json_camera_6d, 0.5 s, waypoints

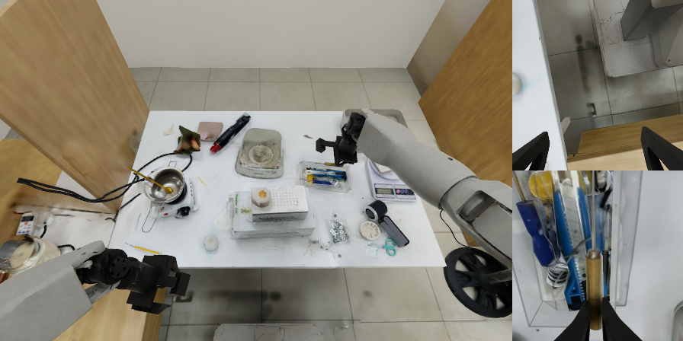R 303 -28 936, -6 53 85, 13 -84 53, 10. L -211 290 626, 34 55 76, -16 83 -53, 74. Base. Head 0 58. Camera 856, 0 -53 -85
{"right": {"position": [0.303, -0.028, 0.936], "rotation": [-0.990, -0.139, 0.021, 0.129, -0.839, 0.529], "gripper": 0.010}, "left": {"position": [-0.211, 0.290, 0.626], "rotation": [0.928, -0.062, -0.367, -0.155, 0.831, -0.533], "gripper": 0.074}, "base": [0.000, 0.000, 0.000], "head": [0.000, 1.009]}

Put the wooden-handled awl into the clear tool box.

{"right": {"position": [0.302, -0.018, 0.955], "rotation": [-0.989, -0.146, 0.028, 0.138, -0.837, 0.530], "gripper": 0.000}, "left": {"position": [-0.211, 0.290, 0.627], "rotation": [0.928, -0.062, -0.366, -0.155, 0.831, -0.534], "gripper": 0.074}, "base": [0.000, 0.000, 0.000], "head": [0.000, 1.009]}
